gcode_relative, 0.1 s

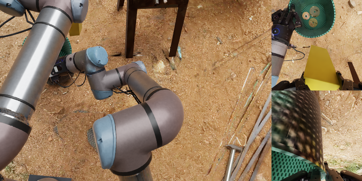R 493 361 268, -7 81 -58, -99 -12 -4, 11. L 660 231 504, 9 -25 -96, 96 29 2, 60. Camera 152 16 1307, 28 -5 -96, 9 -99 8

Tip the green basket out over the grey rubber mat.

T1 G91 G1 X-3.2 Y-3.1 Z0.8 A-0.4 B0.8 C-0.4 S0.0
T2 G91 G1 X0.0 Y0.0 Z0.0 A0.0 B0.0 C0.0 S19.8
